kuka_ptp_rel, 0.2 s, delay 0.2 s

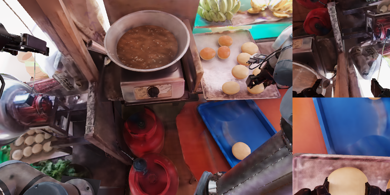R joints 64 -71 111 -130 -90 -36, 539 -428 140, 0 0 -100, -17 99 0, 58. L joints 73 -125 113 -103 -81 -16, 377 372 498, 46 1 -89, -3 100 0, 88. Camera 80 -1 842, 46 10 -88, 11 -99 -5

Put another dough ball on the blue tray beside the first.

R: PTP_REL {A1 0.02, A2 -1.49, A3 -1.04, A4 2.56, A5 0.00, A6 0.01}
R: GRIP(55.8)
